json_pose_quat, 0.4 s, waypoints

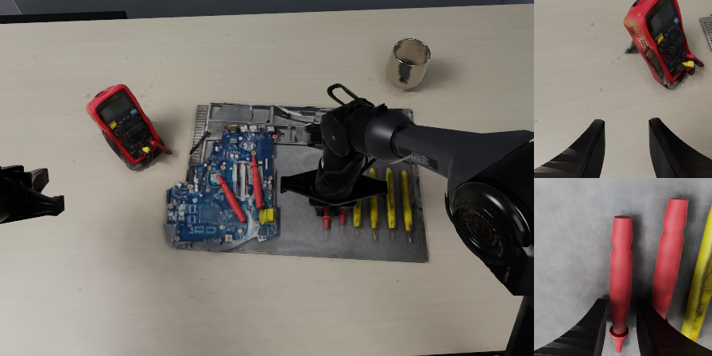R 289 -119 15, -6 0 -100, -11 -99 1, 20. L 286 311 166, 72 -14 -68, -19 -98 0, 29. Camera -18 -3 715, 46 -2 -89, -4 -100 0
{"right": {"position": [0.289, -0.119, 0.015], "rotation": [0.002, 0.998, -0.057, -0.028], "gripper": 0.020}, "left": {"position": [0.286, 0.311, 0.166], "rotation": [0.039, 0.912, -0.087, 0.399], "gripper": 0.029}}

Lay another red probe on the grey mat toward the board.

{"right": {"position": [0.290, -0.118, 0.042], "rotation": [0.003, 0.999, -0.036, -0.017], "gripper": 0.022}, "left": {"position": [0.287, 0.311, 0.166], "rotation": [0.039, 0.912, -0.086, 0.399]}}
